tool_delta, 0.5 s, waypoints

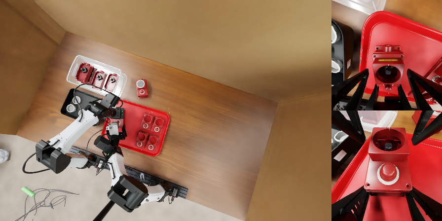R -313 920 -2, -2 68 74, 100 0 2, 67. L -314 871 72, 0 100 0, 100 0 0, 82. Camera 944, 0 99 11, 100 0 0

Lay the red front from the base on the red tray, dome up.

R500500500500500500459 L498500507500499498501
